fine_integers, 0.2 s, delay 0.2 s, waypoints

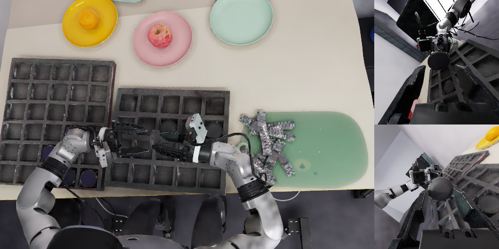R 273 -16 136, 22 97 7, 69 -11 -71, 49. L 275 26 138, -1 -99 -10, -72 8 -69, 58. Camera 147 -203 867, 22 16 -96, 2 -99 -16
27328,-1567,13587,-14953,-4224,-7969,4853,27519,2607,13785,7732,-18541,16650,5794

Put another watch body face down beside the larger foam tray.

28573,583,13179,-17774,-5441,-8235,3694,25895,6802,13199,8809,-21370,13562,5778
